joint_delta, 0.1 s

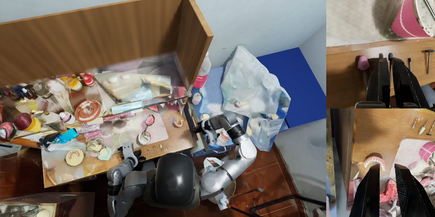R joints -84 -64 65 8 -69 -80 -7, 249 -100 123, -8 46 -88, -55 72 43, 15. L joints 31 22 30 -48 -89 72 31, 136 169 24, 53 -23 -82, 21 -89 39, 4. Camera 45 49 1081, 30 1 -95, 9 -100 1

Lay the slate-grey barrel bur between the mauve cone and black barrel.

R500500500500500500500501 L512504470504537482476496
